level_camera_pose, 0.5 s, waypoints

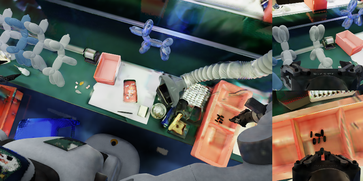R 517 886 142, -8 99 6, 63 1 77, 9. L -576 691 359, 52 60 61, 76 2 -65, 102. Camera 966, 0 94 33, 100 0 0
R629722285492599506563501577009 L356673340552560561576502435102

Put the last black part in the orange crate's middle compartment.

R630728286492599506564500577005
